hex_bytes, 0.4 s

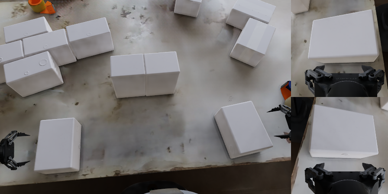R 547 882 281, -42 89 16, -21 -26 94, 102. L -480 881 176, 38 88 28, 10 27 -96, 102. Camera 996, 0 91 42, 100 0 0

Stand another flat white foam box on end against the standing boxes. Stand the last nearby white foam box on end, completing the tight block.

7F67C38F78008008000007DD83E8EE7F380480F000
